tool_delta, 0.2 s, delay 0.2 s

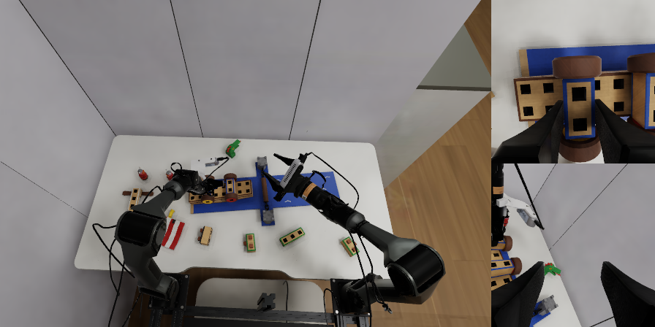R 83 790 429, -71 15 69, 47 -63 62, 63. L -152 998 442, 15 95 27, 98 -17 4, 32. Camera 1089, 0 88 48, 100 0 0

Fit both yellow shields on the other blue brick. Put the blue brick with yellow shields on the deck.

R500500500500500500501 L498493504491500495485
